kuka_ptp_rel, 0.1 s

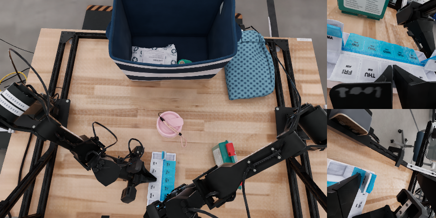R joints 34 128 91 -4 4 -87, -312 45 91, -36 66 -66, -31 58 75, 79. L joints -36 116 39 51 -19 -33, -223 60 44, -23 -88 -42, -93 7 36, 0. Camera -226 27 797, 32 1 -95, 4 -100 0

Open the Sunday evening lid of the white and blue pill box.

R: PTP_REL {A1 0.48, A2 -1.90, A3 -1.07, A4 -0.84, A5 0.34, A6 0.27}
R: GRIP(79.8)
L: PTP_REL {A1 0.03, A2 0.08, A3 -0.03, A4 0.12, A5 0.03, A6 0.01}
